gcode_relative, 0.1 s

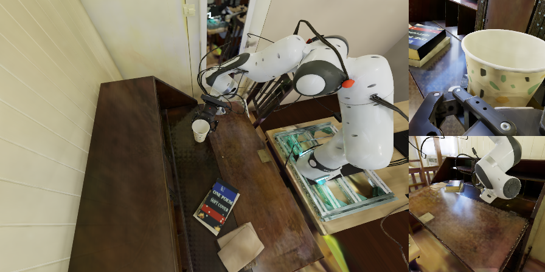R 562 -277 108, 58 78 -24, 81 -57 12, 78. Camera 637 126 746, -13 -51 -85, -97 23 1

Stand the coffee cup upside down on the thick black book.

G91 G1 X4.9 Y11.0 Z1.2 A-1.5 B-2.6 C1.7 S77.2
